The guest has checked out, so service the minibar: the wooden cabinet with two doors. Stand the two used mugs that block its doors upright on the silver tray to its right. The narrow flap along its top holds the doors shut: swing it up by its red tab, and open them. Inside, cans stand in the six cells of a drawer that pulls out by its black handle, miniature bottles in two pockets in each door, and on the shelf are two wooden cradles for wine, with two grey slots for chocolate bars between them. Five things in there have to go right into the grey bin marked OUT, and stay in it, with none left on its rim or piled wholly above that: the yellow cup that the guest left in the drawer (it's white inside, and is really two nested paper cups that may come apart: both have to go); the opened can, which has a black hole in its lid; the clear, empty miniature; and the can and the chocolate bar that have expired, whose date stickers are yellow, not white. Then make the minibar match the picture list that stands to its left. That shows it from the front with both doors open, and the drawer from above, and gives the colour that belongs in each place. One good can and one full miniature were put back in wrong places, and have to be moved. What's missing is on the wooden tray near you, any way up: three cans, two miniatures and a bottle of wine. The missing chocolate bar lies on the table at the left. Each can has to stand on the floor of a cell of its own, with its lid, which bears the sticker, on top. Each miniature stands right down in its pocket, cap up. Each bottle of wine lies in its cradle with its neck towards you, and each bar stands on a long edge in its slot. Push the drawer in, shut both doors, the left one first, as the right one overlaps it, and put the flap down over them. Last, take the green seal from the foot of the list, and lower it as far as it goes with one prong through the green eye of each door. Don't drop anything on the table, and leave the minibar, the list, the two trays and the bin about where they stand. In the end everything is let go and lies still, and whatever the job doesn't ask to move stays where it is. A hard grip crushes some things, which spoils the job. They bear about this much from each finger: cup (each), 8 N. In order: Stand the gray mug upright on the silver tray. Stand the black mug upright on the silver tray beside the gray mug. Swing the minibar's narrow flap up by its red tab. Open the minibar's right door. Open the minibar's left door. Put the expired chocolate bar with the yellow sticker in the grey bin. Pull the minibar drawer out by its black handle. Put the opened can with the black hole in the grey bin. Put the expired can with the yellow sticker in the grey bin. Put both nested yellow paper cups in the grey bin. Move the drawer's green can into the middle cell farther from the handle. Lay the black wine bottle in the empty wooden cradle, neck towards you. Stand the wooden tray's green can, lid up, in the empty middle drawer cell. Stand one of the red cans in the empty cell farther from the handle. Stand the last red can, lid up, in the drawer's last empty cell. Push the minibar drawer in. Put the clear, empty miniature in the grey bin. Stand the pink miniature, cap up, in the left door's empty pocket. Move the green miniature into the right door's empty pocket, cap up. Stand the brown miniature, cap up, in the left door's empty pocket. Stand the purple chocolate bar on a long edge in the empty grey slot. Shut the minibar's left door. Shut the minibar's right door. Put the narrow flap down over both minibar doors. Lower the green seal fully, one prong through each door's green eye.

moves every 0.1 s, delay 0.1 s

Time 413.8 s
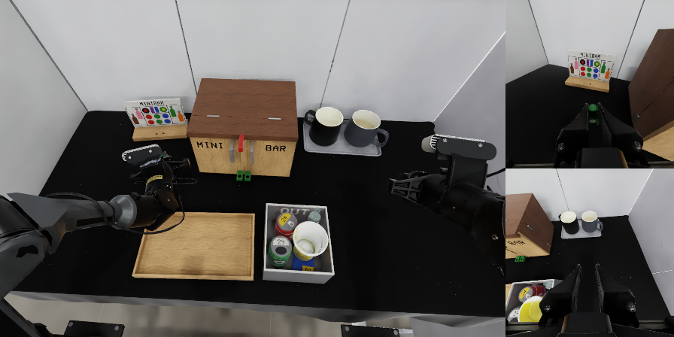C555 R575602321506569572599502490023 L439637361476535590595492529013

L525503480498504503500
L525503482498504503500
L528503483498504502500
L535502482498505502500
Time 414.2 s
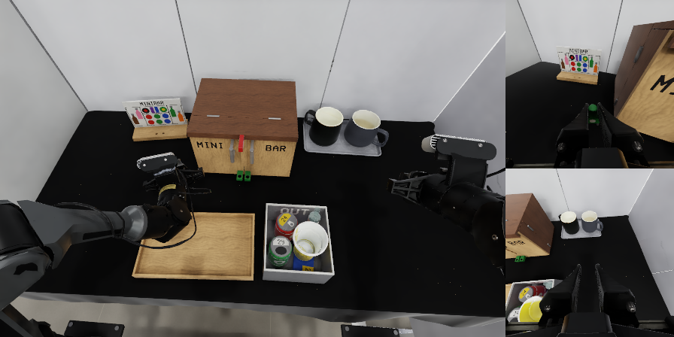C555 R575602321506569572599502490023 L450637355481537591597493523013

L527501487499504502500
L529501490500505502500
L532502491500506502500
L540502490500508502500
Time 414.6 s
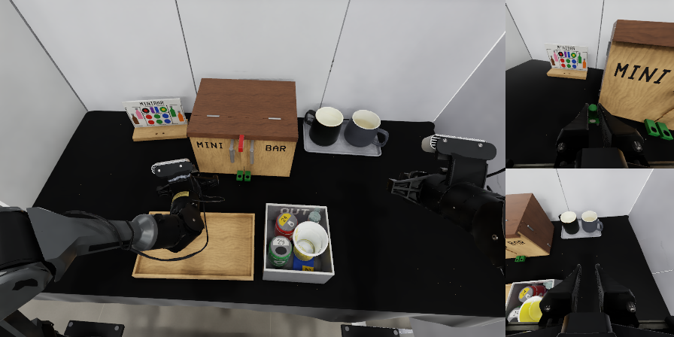C555 R575602321506569572599502490023 L460636351487539591598492517013

L530503492500506502500
L531504492499506502500
L534504492499507502500
L527505493499505502500
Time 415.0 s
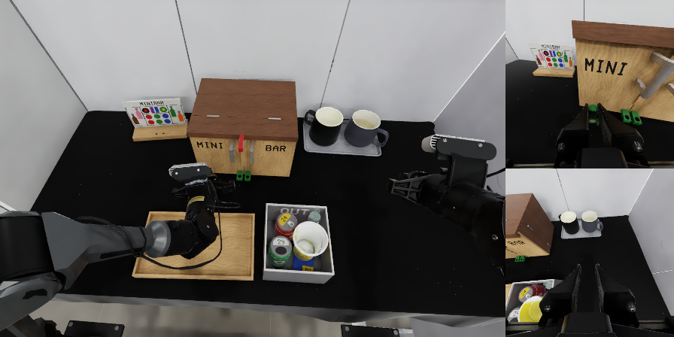C555 R575602321506569572599502490023 L472636348494539592599492510013

L525505494500505502500
L524506494500505503500
L526504495501505504500
L527502496502506504500
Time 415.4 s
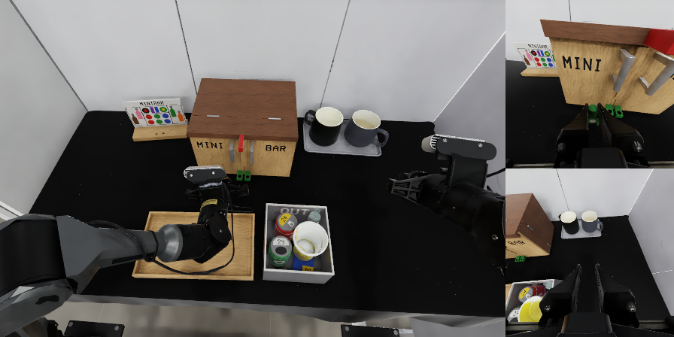C555 R575602321506569572599502490023 L480635346500539592600492504013

L526498499504506505500
L524496502505506506500
L517497502505504506500
L513497507505503505500
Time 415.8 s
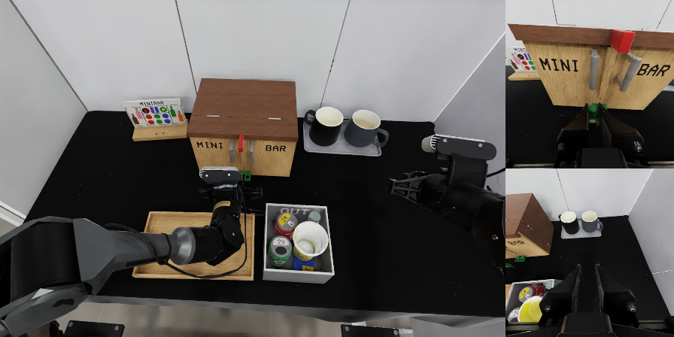C555 R575602321506569572599502490023 L489634346504537593600494498013

L510498511504502505500
L509499513504502505500
L504501509503502504500
L502503509502501504500
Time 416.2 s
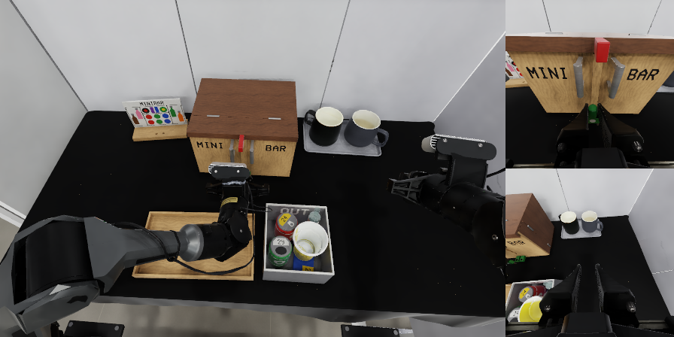C555 R575602321506569572599502490023 L492633348506533594600496495013

L501504509501501503500
L501505510
L501506509
L502507509
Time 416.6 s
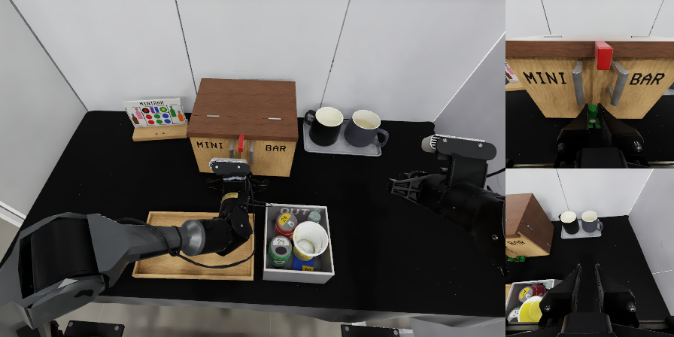C555 R575602321506569572599502490023 L492632351505532594600497496013

L503507508500502502500
L503506506500502502500
L503506503500502502500
L502505502
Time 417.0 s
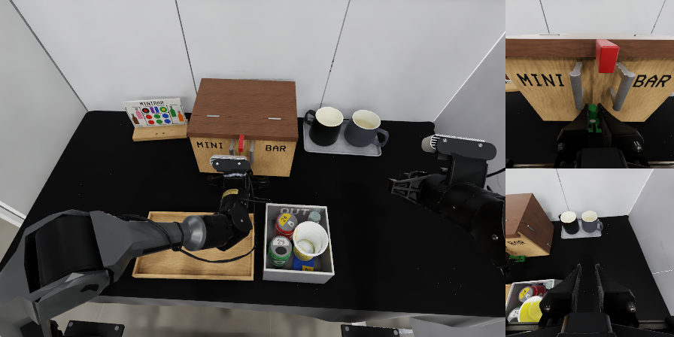C555 R575602321506569572599502490024 L492633353505533594600497495013

L502504501
L502504501
L502504501
L501504501
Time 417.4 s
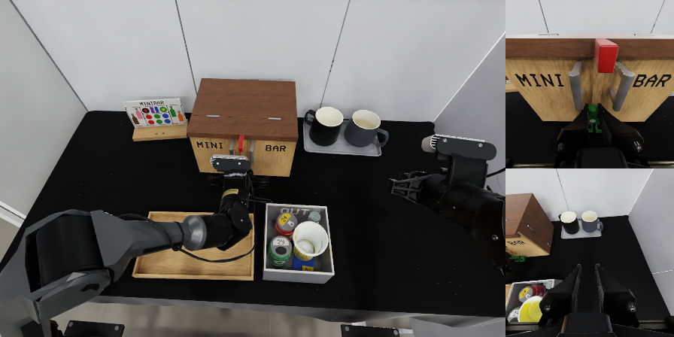C555 R575602321506569572599502490024 L493633354506533594600498495013

L501503501
L500502500
hold
hold
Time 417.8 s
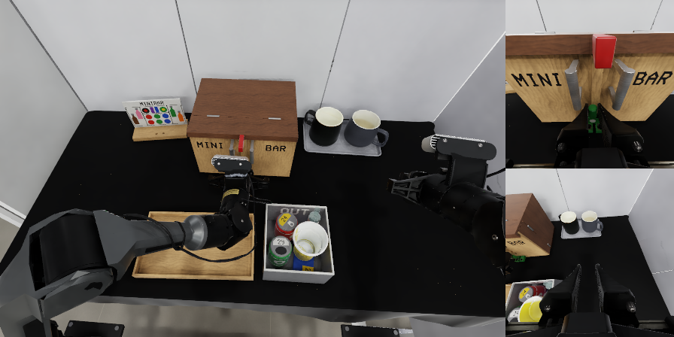C555 R575602321506569572599502490024 L493634354506532594600499494013

hold
L501502499
L502504499
L502504499
L502502499
L502499500
L502498499
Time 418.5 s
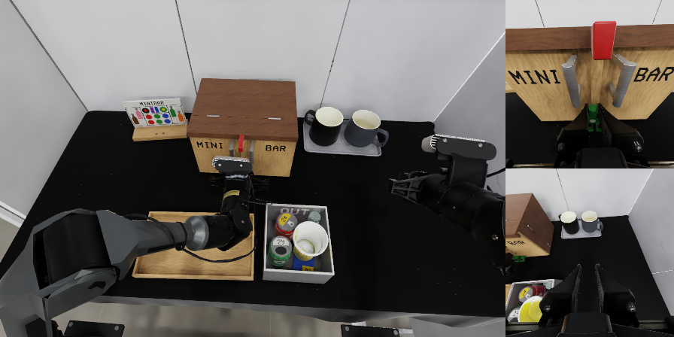C555 R575602321506569572599502490024 L493635354506533594600500494013

L502499499
hold
hold
hold
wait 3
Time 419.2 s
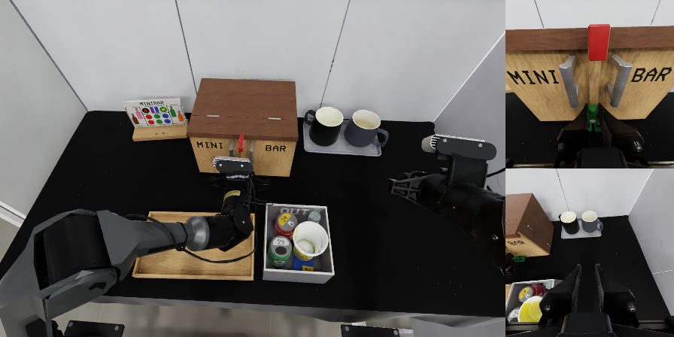C555 R575602321506569572599502490024 L494635354506533594600499493013

hold
L499502500
L499505500
L499508500
L499510500
L499509501
